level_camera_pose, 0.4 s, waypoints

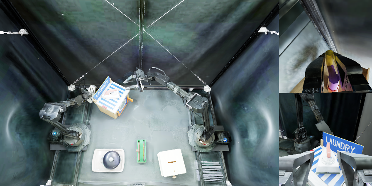R -82 936 515, -96 15 -24, -25 -3 97, 42. L -309 1171 588, 46 61 64, 31 -79 53, 15. Camera 1231, 1 90 44, 100 -1 0
R480734379404515476475497597042 L423793397546561564531421553015

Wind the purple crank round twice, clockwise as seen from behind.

L426783398547560564532420551000
